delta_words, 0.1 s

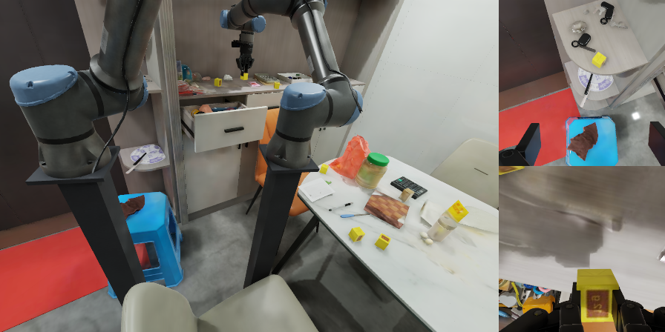R 0 295 1407, 0 100 0, 69 0 72, 25. L -567 -51 840, -11 86 49, 97 -1 23, 87. Camera 620, 6 57 82, 99 -11 0

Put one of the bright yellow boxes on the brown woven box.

R right 52 up 26 near 50 cw 14 close 25
